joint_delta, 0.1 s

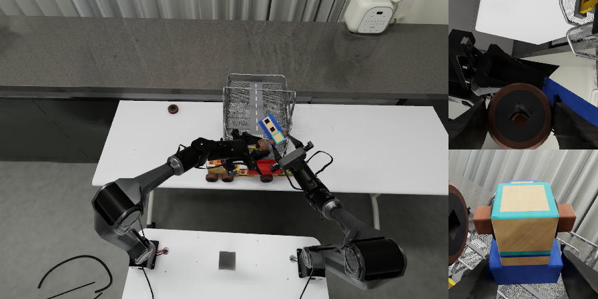R joints 10 73 -24 -26 -52 -6, 335 -161 257, 87 49 7, 41 -80 44, 52. L joints -41 94 -69 -88 28 -90, 295 -100 272, 32 -89 -33, 92 37 -11, 51. Camera -130 -2 938, 52 3 -85, 5 -100 -1

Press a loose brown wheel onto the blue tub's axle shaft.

R500500500500500500486 L497507482509503483486
